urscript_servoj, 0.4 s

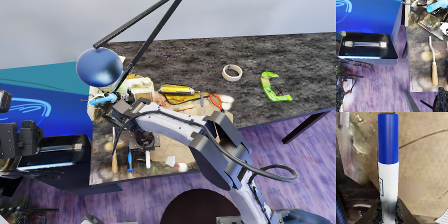R joints 50 128 101 -63 0 46, 275 96 32, 0 -1 -100, 6 -100 1, 14. L joints 48 69 90 -83 23 39, 208 365 313, 58 6 -82, 5 -100 -4, 94. Camera -1 32 709, 54 -3 -84, -5 -100 0
servoj([0.8678, 2.2309, 1.7614, -1.1019, 0.0021, 0.7964]) # right
rq_move(218) # right
servoj([0.8322, 1.2044, 1.5755, -1.4471, 0.3971, 0.6876]) # left
rq_move(0) # left

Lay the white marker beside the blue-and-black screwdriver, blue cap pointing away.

servoj([0.8762, 2.2528, 1.7385, -1.0510, 0.0003, 0.7943]) # right
rq_move(235) # right
